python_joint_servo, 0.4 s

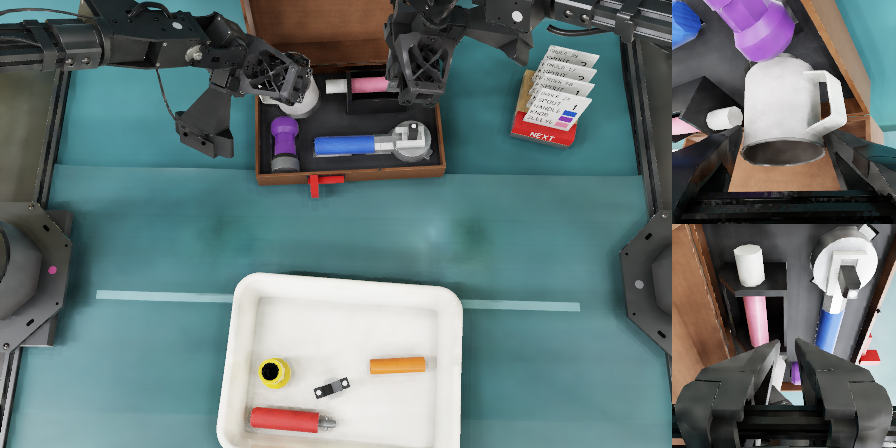R joints -36 19 3 11 57 134, 252 -65 111, -1 25 -97, -100 -6 0, 11. L joints 36 13 23 0 23 152, 277 83 72, 30 -41 -86, 49 84 -23, 60. Camera -159 -11 792, 30 3 -95, 2 -100 -2
right.servo_j([-0.631, 0.324, 0.045, 0.199, 0.994, 2.344])
right.gripper.move(0.011)
left.servo_j([0.625, 0.228, 0.404, 0.002, 0.406, 2.657])
left.gripper.move(0.060)

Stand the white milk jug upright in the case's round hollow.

left.servo_j([0.571, 0.257, 0.377, 0.187, 0.438, 2.490])
left.gripper.move(0.019)
